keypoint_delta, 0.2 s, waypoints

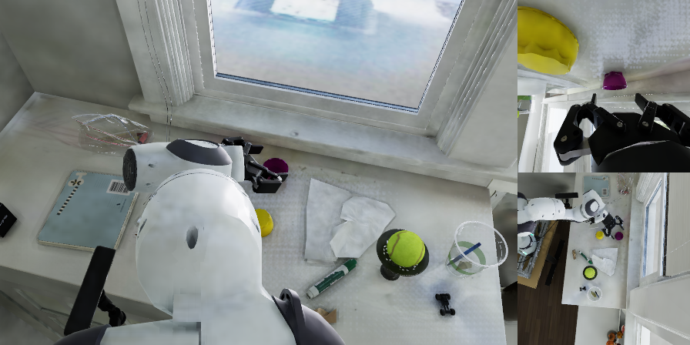R 42 706 552, 70 54 47, -56 0 83, 88. Camera 761, 1 80 60, 100 -1 0

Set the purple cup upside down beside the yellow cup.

R501505500497500503502499496
